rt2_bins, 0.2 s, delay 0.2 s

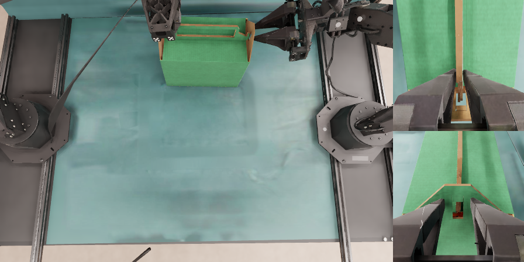R 202 -152 197, -1 97 -26, 100 1 -1, 23. L 204 55 205, -1 -19 -98, -100 1 1, 5. Camera -137 12 681, 19 -2 -98, 0 -100 2

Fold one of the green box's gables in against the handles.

0 128 132 126 128 128 128 171 128 128 128 128 128 128 255
